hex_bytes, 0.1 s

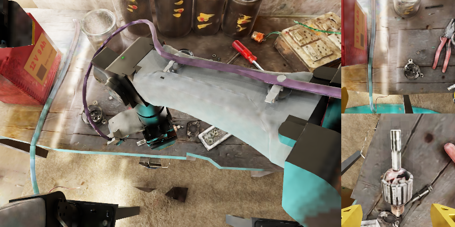R -54 476 169, 1 100 -1, -38 1 92, 60. L -284 236 244, 4 90 44, 100 0 -9, 93. Camera 547, -4 92 40, 100 5 0

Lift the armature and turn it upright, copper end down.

7FF7FD8588008008005A4800800800800800800000
